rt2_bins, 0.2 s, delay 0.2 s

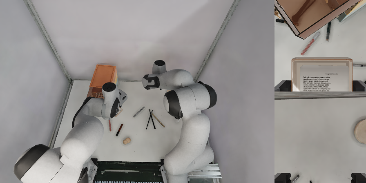R 561 -196 164, -1 -1 -100, -4 -100 1, 75. L 315 91 251, 4 -3 -100, 76 -65 5, 67. Camera -165 -30 1181, 56 -2 -83, 0 -100 2

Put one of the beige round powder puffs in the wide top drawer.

0 136 89 110 128 128 129 7 147 162 129 129 129 65 47
